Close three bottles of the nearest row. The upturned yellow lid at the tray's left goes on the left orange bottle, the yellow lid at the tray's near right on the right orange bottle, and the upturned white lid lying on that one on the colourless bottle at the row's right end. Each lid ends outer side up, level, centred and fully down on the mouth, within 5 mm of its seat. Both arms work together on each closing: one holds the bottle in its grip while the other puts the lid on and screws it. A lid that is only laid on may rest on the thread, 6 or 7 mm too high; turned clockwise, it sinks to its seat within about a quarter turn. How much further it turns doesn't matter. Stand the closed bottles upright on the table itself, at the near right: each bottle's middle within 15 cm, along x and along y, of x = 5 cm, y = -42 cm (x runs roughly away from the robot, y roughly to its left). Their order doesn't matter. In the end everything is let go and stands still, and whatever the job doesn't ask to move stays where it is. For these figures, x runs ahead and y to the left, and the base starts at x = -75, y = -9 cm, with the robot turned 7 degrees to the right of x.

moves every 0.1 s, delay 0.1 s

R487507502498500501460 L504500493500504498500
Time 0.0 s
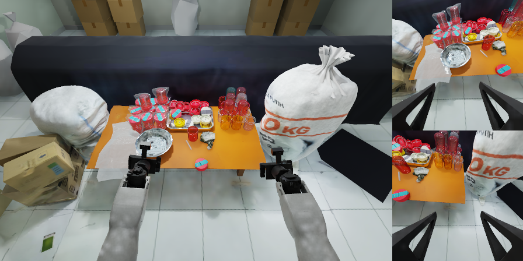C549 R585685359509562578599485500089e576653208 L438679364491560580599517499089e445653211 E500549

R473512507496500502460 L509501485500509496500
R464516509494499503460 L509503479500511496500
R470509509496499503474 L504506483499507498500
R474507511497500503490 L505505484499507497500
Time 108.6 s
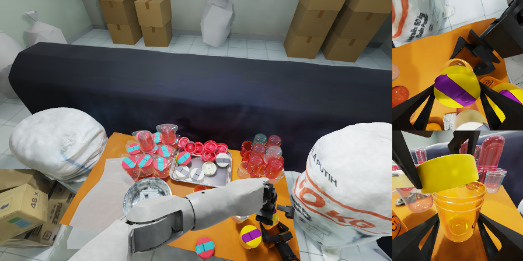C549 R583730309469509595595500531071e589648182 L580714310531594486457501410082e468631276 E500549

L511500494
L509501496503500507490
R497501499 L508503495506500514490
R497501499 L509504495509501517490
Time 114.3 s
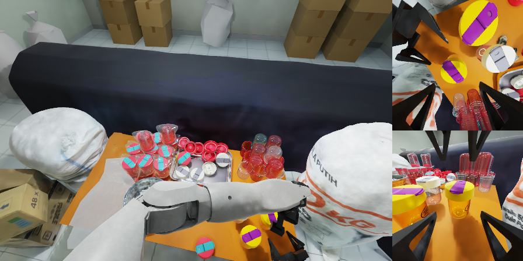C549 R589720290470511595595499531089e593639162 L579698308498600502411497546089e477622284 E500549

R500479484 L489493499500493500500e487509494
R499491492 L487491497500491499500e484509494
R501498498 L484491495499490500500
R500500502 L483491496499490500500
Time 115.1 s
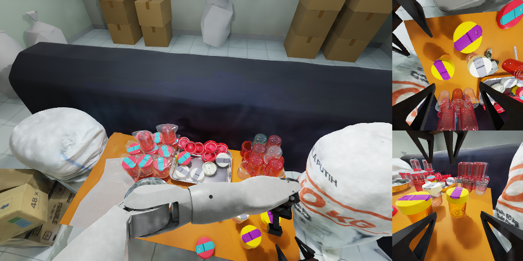C549 R591713285470509595595500530089e592634155 L570691307498600502403497526089e466625283 E500549

L492496499499495500500e490494508
L491495503501496501500
L493494504501496500500
Re490503500 L494494501500496500500
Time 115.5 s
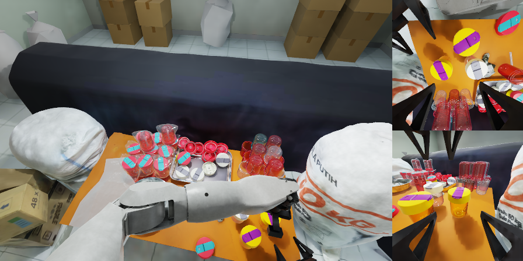C549 R590714285469510595595500531089e591635155 L568689305498600501402498520089e463624284 E500549

Re490504500 L494497501500496500500
L497499501e496495506
Le498495506
L499499503
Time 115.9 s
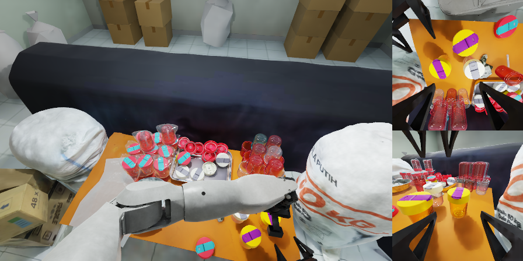C549 R590713285470509595595500531089e589635155 L566688305498600500401498516089e462623285 E500549

L500498504
hold
hold
hold
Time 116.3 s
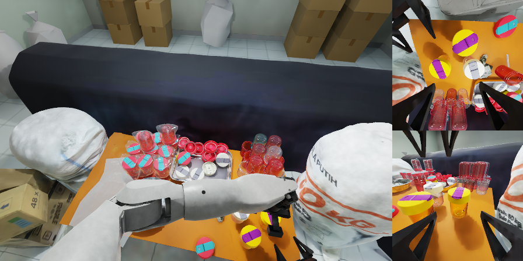C549 R590713285469510595595500531089e589635155 L566688305498600500401498516089e461622286 E500549

hold
hold
hold
hold
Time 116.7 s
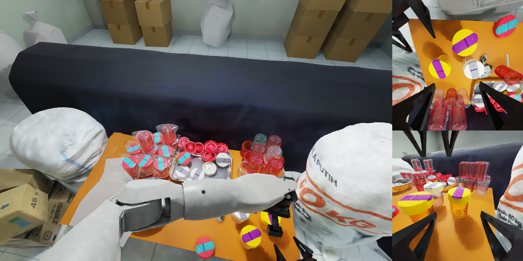C549 R590713285469510595595500531089e589635155 L566688306498600500401498516089e461622286 E500549

hold
hold
hold
hold
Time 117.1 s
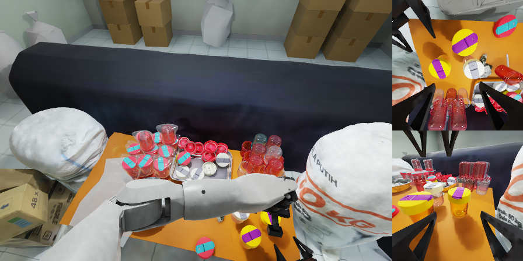C549 R590713285469510595595500531089e589635155 L566688306498600500401498516089e461622286 E500549

hold
hold
hold
hold
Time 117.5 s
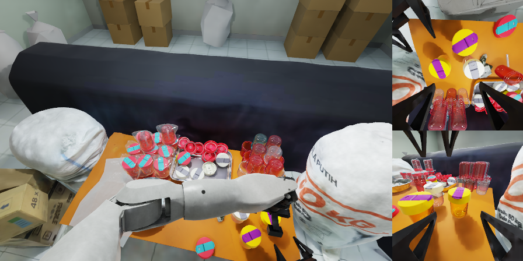C549 R590713285469510595595500531089e589635155 L566688306498600500401498516089e461622286 E500549

done
